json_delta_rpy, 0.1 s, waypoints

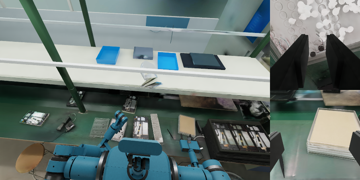R 387 -429 140, 94 -2 -34, -2 -100 2, 72. L 407 185 87, -1 1 -100, 89 -46 -1, 18. Camera -111 16 1252, 67 4 -74, 8 -100 2

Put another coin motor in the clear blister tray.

{"right": {"position": {"x": 0.0, "y": 0.2, "z": 0.0}, "rotation": {"roll": 0.0, "pitch": 0.0, "yaw": 0.1}}, "left": {"position": {"x": -0.8, "y": -7.9, "z": -11.2}, "rotation": {"roll": -0.4, "pitch": 0.0, "yaw": 2.0}, "grip": 0.24}}
